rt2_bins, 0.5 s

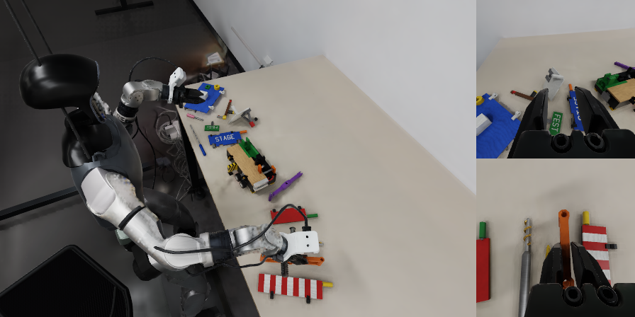R 384 -363 63, 63 -28 -72, -45 -89 -4, 10. L 323 232 166, 93 -19 -32, -21 -98 -1, 30. Camera 117 -545 792, 26 58 -77, 92 -40 0

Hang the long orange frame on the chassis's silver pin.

0 144 172 146 156 105 155 255 128 128 128 128 128 128 163
